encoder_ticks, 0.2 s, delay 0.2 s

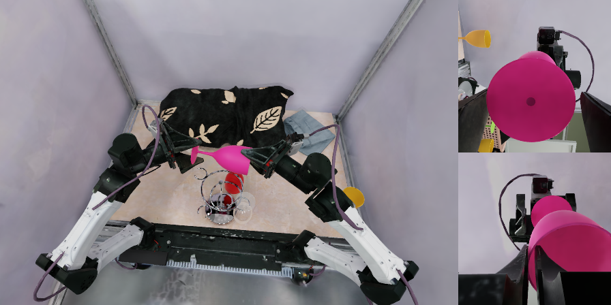R joints 45 47 62 -13 -9 90, 175 -58 452, 59 80 3, 0 4 -100, 5. L joints -23 46 59 -15 35 -88, 187 87 424, 53 -85 -3, 0 -3 100, 88. Camera -179 -30 1000, 54 3 -84, 8 -100 1
2560,2588,2752,1899,1947,3071,5,1786,2570,2720,1878,2449,1042,88

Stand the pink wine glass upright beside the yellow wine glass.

2507,2563,2776,1851,1901,3037,0,1905,2553,2734,1852,2581,1051,89
